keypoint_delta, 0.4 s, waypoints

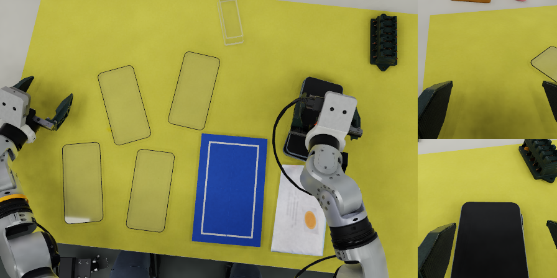R 211 906 247, 21 53 82, 97 -1 -24, 80. L -294 935 281, 41 34 84, 91 -6 -42, 80. Camera 976, 0 98 20, 100 0 0

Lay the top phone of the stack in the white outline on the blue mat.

R484503505509510494507510486
